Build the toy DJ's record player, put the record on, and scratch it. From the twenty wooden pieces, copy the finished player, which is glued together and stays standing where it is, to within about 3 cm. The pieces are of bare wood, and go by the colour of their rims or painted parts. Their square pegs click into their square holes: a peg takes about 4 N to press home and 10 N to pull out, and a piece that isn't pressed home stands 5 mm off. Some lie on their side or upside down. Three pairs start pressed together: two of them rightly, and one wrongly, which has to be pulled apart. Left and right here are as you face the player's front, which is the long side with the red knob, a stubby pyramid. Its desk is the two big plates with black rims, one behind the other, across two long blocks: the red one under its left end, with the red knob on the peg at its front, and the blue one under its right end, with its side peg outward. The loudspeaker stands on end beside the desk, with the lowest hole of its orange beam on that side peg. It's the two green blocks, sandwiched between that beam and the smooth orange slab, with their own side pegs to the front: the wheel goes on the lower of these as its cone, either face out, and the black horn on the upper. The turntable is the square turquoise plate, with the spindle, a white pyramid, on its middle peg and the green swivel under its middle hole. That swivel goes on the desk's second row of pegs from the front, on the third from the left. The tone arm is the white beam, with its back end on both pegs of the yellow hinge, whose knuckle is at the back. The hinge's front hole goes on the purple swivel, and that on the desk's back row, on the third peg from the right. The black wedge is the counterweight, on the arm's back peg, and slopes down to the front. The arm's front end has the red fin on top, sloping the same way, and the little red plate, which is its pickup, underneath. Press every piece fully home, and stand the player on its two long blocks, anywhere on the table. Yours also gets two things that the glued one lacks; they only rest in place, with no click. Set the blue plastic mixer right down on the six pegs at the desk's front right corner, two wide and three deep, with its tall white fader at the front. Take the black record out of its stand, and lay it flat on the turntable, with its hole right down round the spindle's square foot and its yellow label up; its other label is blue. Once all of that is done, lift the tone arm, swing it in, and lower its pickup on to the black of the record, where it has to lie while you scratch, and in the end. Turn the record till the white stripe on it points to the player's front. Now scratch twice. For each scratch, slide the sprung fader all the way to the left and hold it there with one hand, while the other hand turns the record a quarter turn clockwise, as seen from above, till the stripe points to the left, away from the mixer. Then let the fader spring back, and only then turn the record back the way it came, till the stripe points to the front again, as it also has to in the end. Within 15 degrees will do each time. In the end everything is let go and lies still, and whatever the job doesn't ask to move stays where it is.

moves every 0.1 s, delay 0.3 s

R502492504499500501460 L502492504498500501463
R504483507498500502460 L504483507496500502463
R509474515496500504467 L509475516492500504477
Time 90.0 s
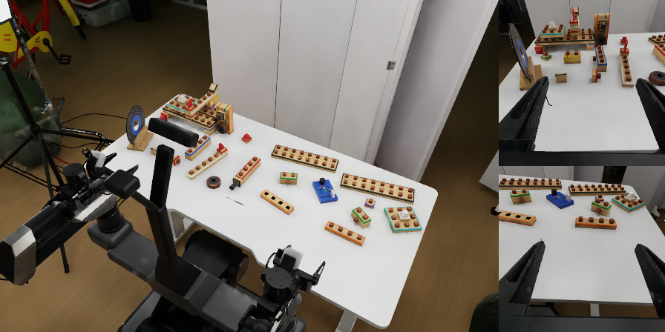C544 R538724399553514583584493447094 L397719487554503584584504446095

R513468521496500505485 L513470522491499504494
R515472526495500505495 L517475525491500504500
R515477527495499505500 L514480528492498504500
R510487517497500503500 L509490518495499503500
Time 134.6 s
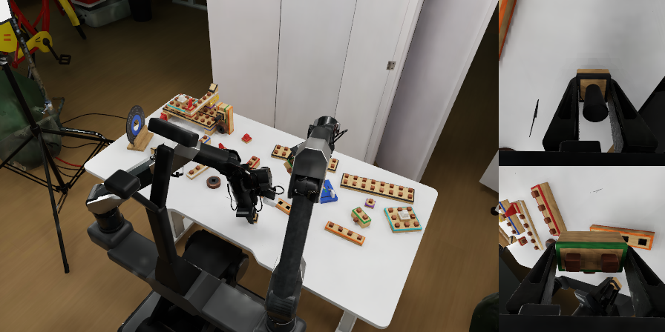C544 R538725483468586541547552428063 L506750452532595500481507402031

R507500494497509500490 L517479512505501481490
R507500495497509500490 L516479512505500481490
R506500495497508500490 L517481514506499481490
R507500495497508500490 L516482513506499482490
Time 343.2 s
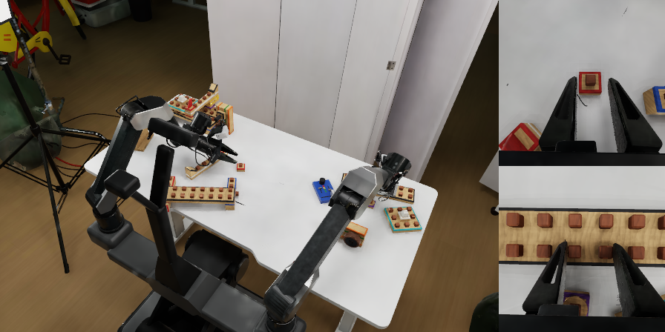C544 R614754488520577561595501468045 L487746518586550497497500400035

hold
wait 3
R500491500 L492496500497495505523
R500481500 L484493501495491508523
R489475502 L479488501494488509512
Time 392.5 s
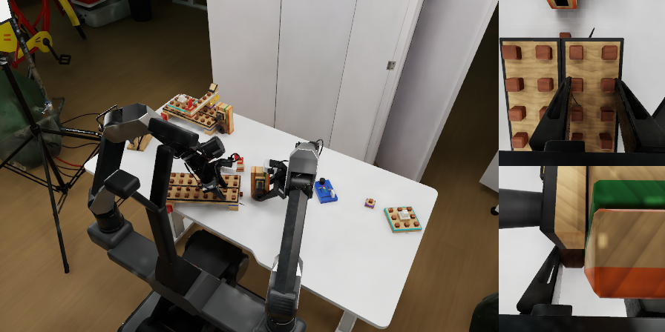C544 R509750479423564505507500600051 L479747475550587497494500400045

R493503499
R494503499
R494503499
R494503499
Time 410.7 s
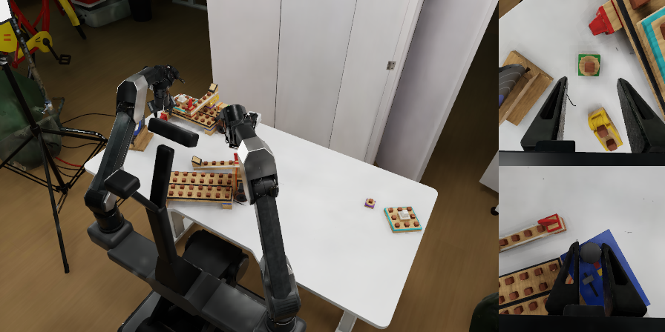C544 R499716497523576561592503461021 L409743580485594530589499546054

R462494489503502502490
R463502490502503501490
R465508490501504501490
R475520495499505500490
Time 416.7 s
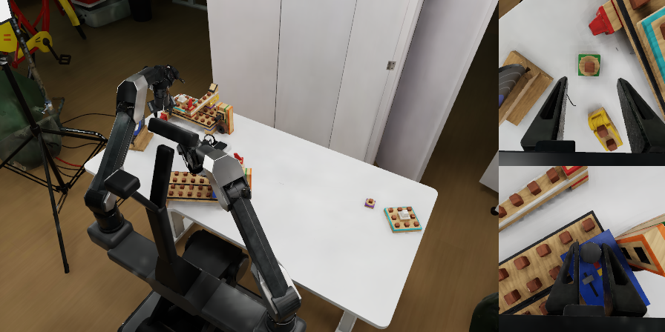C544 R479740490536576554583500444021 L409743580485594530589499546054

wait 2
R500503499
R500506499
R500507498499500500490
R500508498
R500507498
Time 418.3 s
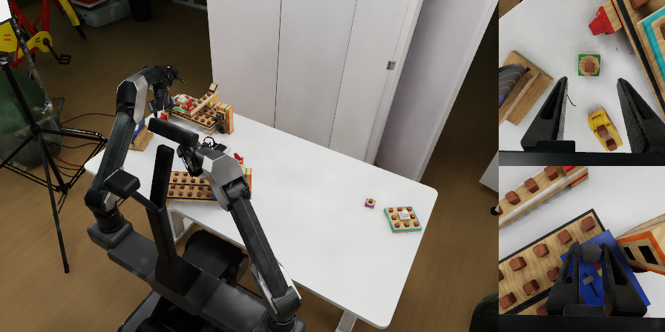C544 R479742490537575554583500444021 L409743580485594530589499546054

R500502499
R500502499499500500517 L499510502500502500485
R500501500499500500517 L498520503500503500486
R499499499500500500513 L496527502499502500492
R498496501 L497526501
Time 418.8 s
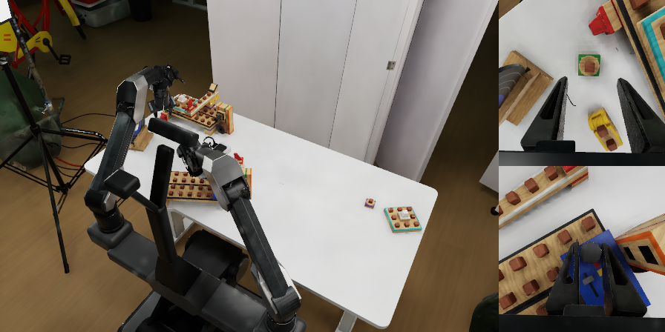C544 R479742490537576554583500444023 L409744581485594531589499545048

R498495501 L498517500
R497489499 L499510500
R495484498 L500506501
R494485498 L500505501
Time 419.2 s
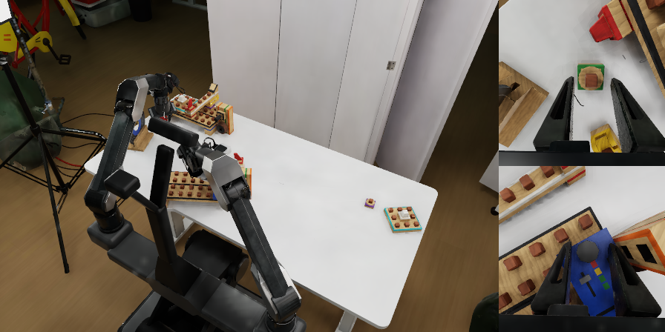C544 R479743489538576553583498444036 L408753581485594531590500544041

R494487499 L500504500
R496488499 L500503499
R496488500 L500502499
R496489499
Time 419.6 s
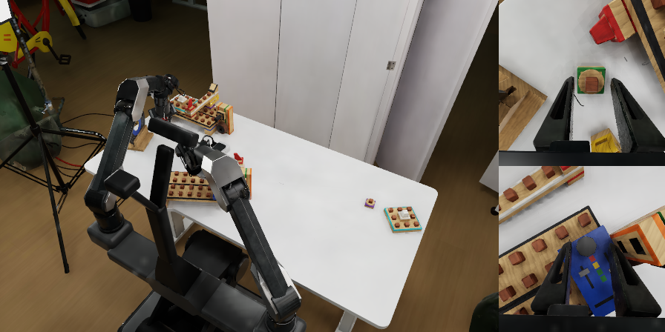C544 R479739488538576552583497444036 L408754582486594531590499544040

R495488499
R495488499
R496490500
R497494501
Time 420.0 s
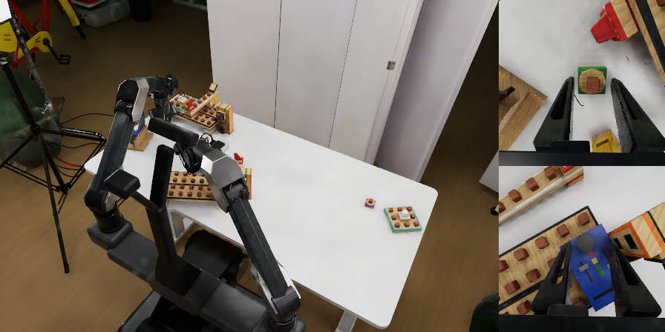C544 R478736487538576552583497444036 L408754582486594531590499544040

R498496501
R498497501
R498497501
R498496501
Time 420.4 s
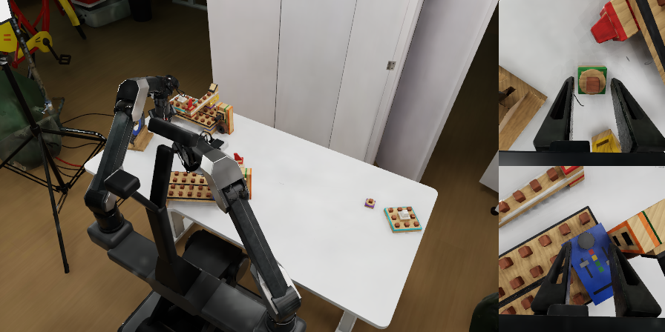C544 R478735487538576553583497444036 L408755582486594531590499544040

R498497501
R498498501
hold
hold
hold
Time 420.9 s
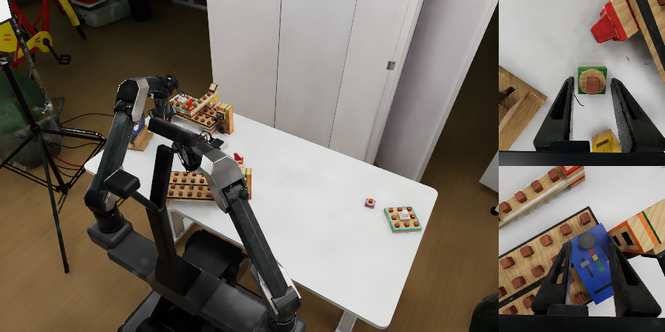C544 R477734487538576553583498444036 L408755582486594531590499544040

hold
L500500500500500500460
L500500500500500500460
L500500500500500500475
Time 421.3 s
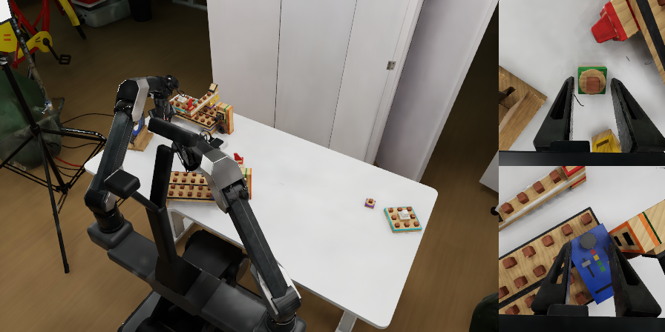C544 R477734487537576553583499444036 L408755581486594531590499544040

L500500500500500500489
L500500500500500500489
L500500500500500500489
hold
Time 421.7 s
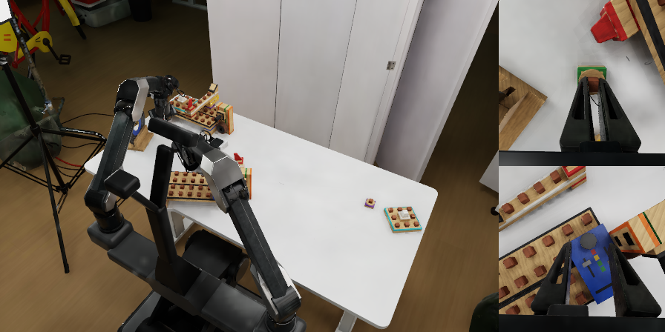C544 R477734487537576554583499444036 L408755581486594531590499544012

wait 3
R502491497 L500491501
R503482494 L500481501
R508470492499499501500 L502472492
R512462491 L504468481
R522471498499500501500 L504468472501501500490
R532484506497501501500 L506470469501503500490
R525495507497502501500 L504483480
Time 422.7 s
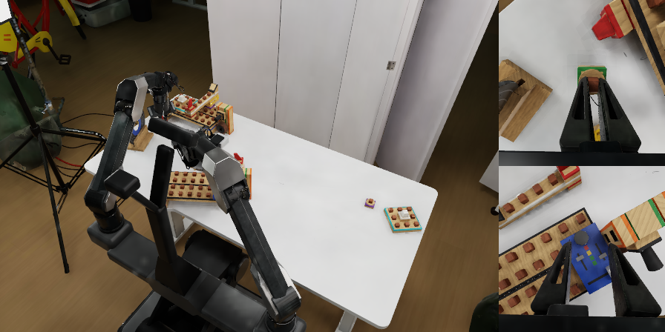C544 R479725484537577553583498445036 L408747578486594530590500544012

R526500508497502501500 L504486479
R529503510496499501500 L504487473500501500490
R539503512496501501500 L507486465499503501490
R541503511496502502500 L509482466501503500490
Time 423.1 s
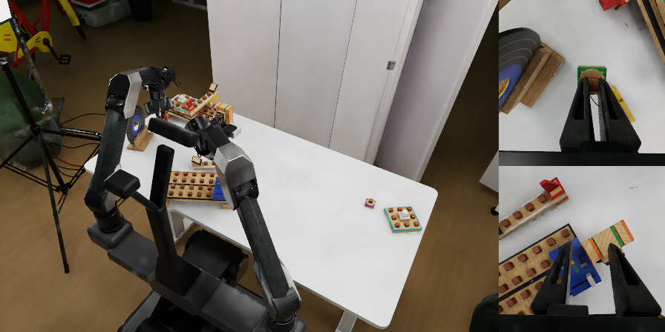C544 R488720486535579550583498445036 L409739570487594531591499542012

R539502510497501502500 L513487467501504500490
R539503509497500502500 L516491468501504500490
R540502507497500502500 L519493468500505500490
R540501507497500502500 L520494468500505500490
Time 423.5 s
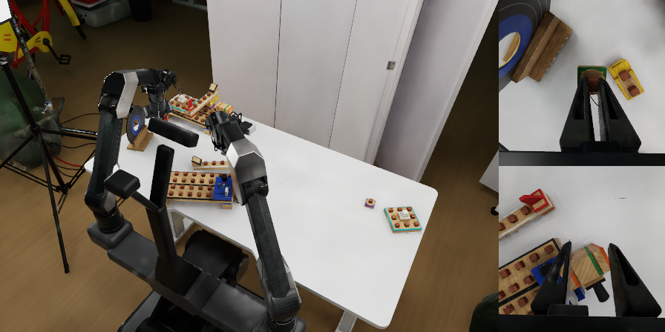C544 R502722490533582546584497445036 L412734556488594530592500539012

R540502505 L521495468500505500490
R540502505499500502500 L522496468500506500490
R540502502498500502500 L522497469501506500490
R541501502499500502500 L522497469501506500490
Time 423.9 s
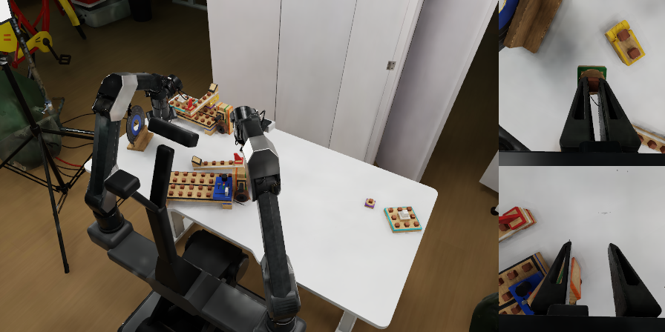C544 R516723494530585544585497447036 L419732544490595530594499534012

R541501500 L522498469500507500490
R541501499500500502500 L522499469500507501490
R540500497 L521499468501507501490
R541500496500499501500 L520500467501507501490
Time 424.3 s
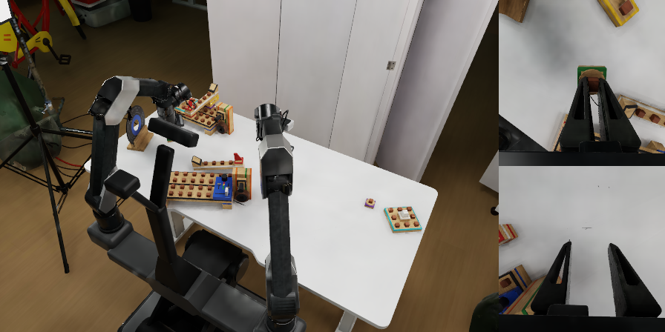C544 R530723495527586543586499449036 L427732532493595531596499527012

R540500495 L518499466500507500490
R541500494501500501500 L518500466500507500490
R540500493501499501500 L516500466500507500490
R540499491501499501500 L515500465501508501490
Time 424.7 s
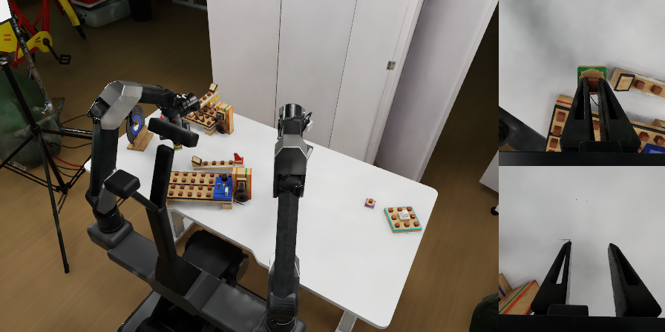C544 R545723494524587544587501451036 L435732520495595532598499519012

R539499490502499500500 L512500464501507501490
R539499489 L511500463500508501490
R539499486502500500500 L508500465501508501490
R538498487502499500500 L507500466501507500490
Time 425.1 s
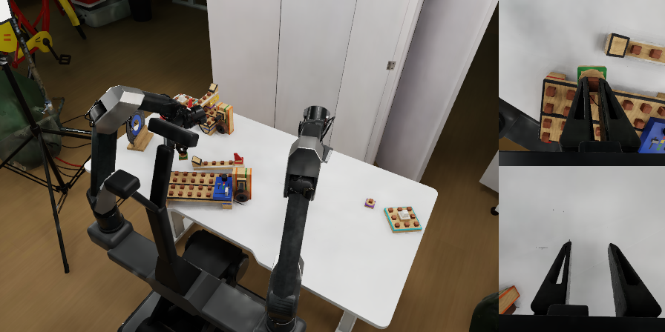C544 R559723492521586547589503454036 L441732507497594533599499511012

R538498484502499499500 L505500470501506500490
R538499485503499499500 L503500474501506500490
R537499483503500498500 L501501478501505500490
R537500481502500498500 L500501481501504500490
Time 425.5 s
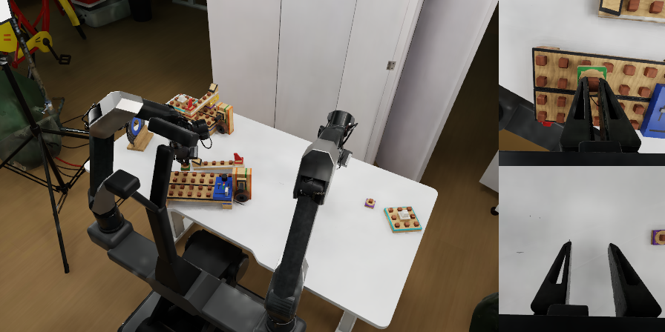C544 R573723488520584550590504456036 L444733494500594533600499502012

R535501480502499498500 L500502485501504500490
R535502480503499498500 L500502487501503500490
R534505479503500498500 L499502490501502500490
R534506478502500497500 L499503491
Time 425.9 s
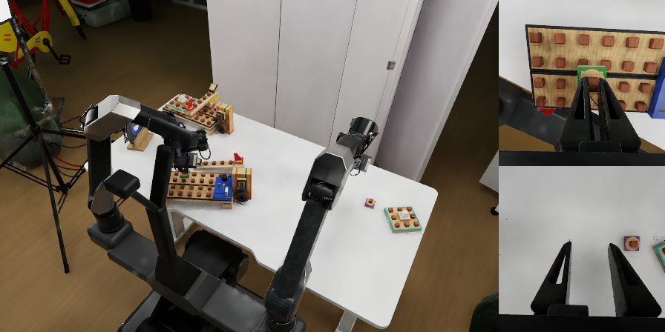C544 R587722482521582554591503459036 L444734487501594533600500497012

R530512480502499497500 L498504493500502500490
R526516482502500498500 L498505495
R516521486 L498505497
R509523491500500499500 L498505498
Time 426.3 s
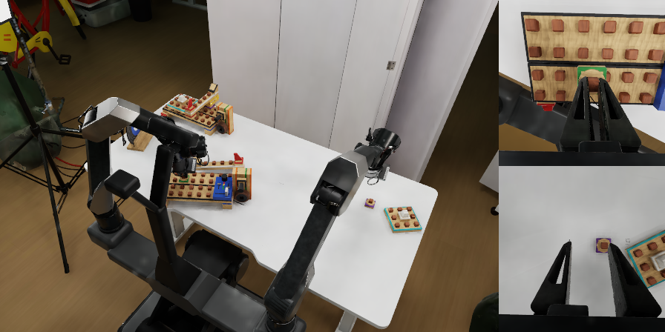C544 R599724475524578558592501461036 L444735484501594534600500495012

R503523495 L497505499
R500522496 L497506499
R500518497 L498503499
R499516497
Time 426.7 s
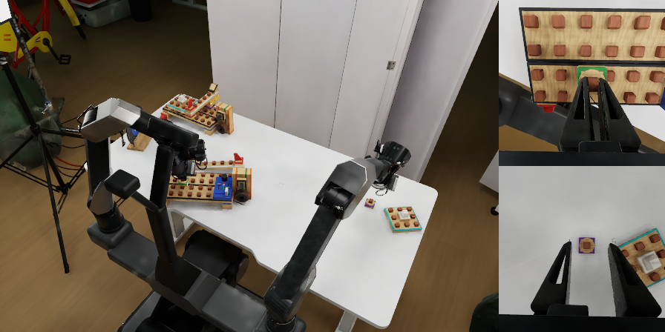C544 R604732472525577559592500461036 L443738483502594534600500495012

R499515497
R499514496
R500513497
R500512497
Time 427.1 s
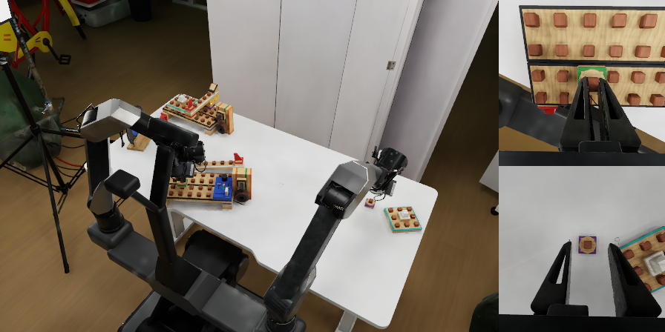C544 R603736472525576560592500461036 L442739483501594534600500495012

R500512497
R500511497
R501511497
R501511497
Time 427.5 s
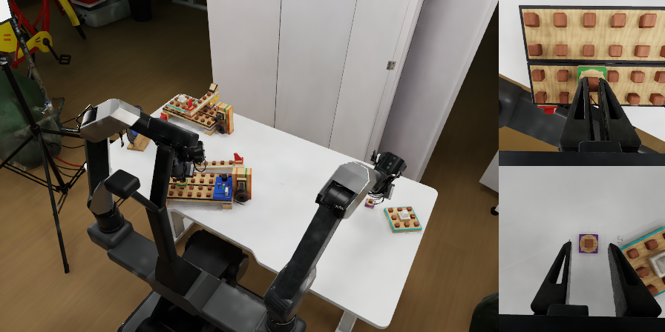C544 R603739472525576560592500461036 L442738483502594534600500494012

R500509497
R500506498
R500503498
R501503498
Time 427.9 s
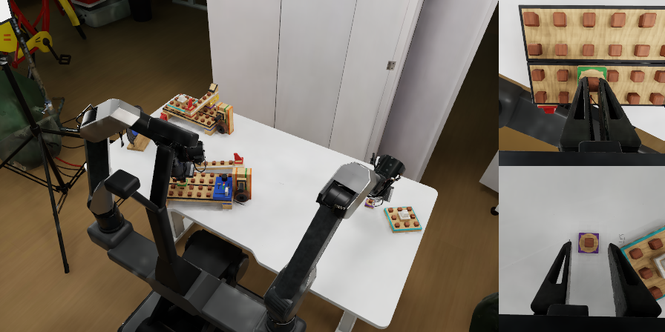C544 R603742471525576559592500461036 L442738483502594534600500494012

R501503498
R501503498
R500502498
R500502499
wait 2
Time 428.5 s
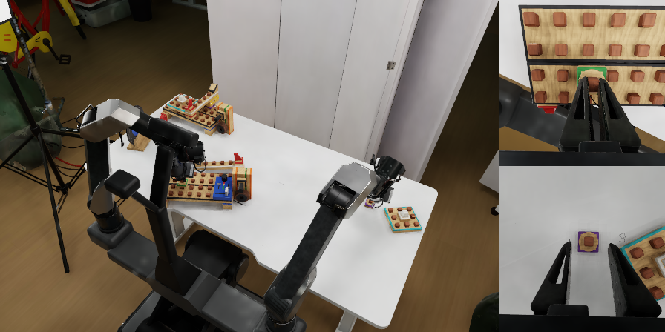C544 R603743471525577559592500461036 L442738483502594534600500494012

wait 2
L498502500
L497504500
L497505500
L498505500
L499504500
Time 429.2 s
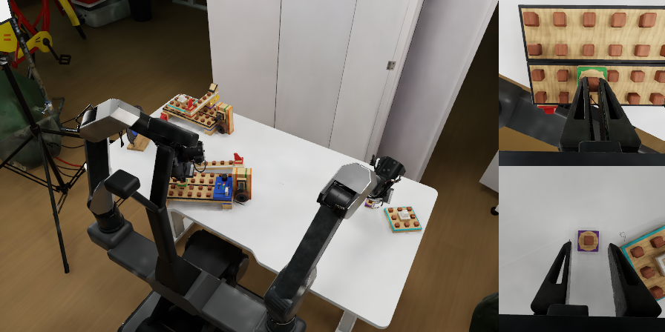C544 R603743471525577559592500461036 L442739483502594534600500494012

L499503500
L499503500
L499503500
L499502500
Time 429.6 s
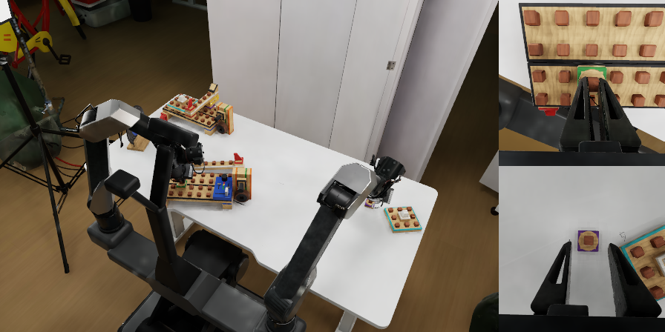C544 R603743471525577559592500461036 L441740483502594534600500494012

hold
hold
hold
L499504500
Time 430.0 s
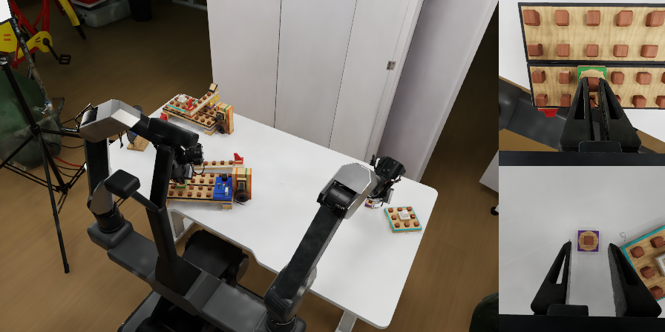C544 R603743471525577559592500461036 L441741483502594534600500494012

L498506499
L498508499500500502490
L497508499
L496509498498500503490
L494509497498500504490
L493510496497500505490
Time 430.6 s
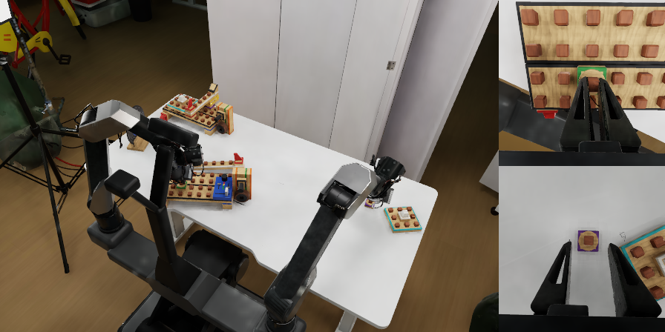C544 R603743471525577559592500461036 L441742483503594535600499494012

L492510496497500505490
L500500500500500500490
hold
hold
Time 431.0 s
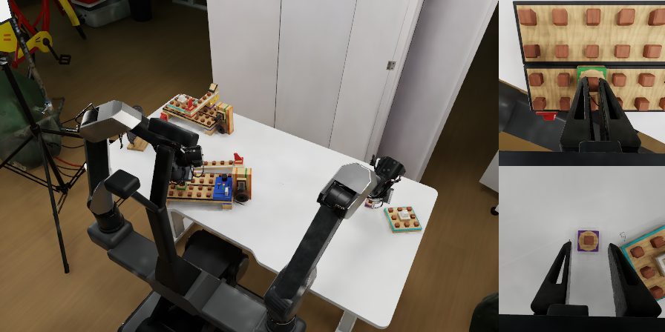C544 R603743471525577559592500461036 L441742483503594534600499494012

hold
R502514504 L499501500500500500524
R503527508 L500500500500500500524
R502535507 L500500500500500500517
R499524504
R499511503 L501497500
R499506503 L501495499
R500502503 L500489498
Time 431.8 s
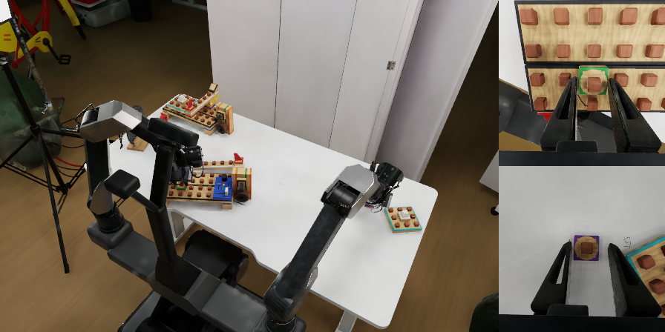C544 R605753473525577559592500461036 L441743483502594534600500494034

R499500502 L501485498
R498500501 L502486498
R498500501 L503488498
L502490499
